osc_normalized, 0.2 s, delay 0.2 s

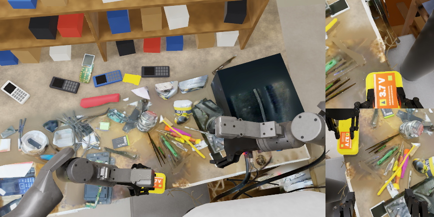R 256 -66 190, 9 64 -76, 99 -14 0, 72. L 195 111 55, -13 -68 -72, -98 18 1, 32. Camera 132 83 931, 31 -3 -95, -11 -99 0

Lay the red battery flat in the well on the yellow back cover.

[0.000, 0.000, 0.000, 0.000, 0.000, 0.000, -1.00, -0.001, -0.003, -0.015, 0.000, 0.000, 0.000, 0.27]
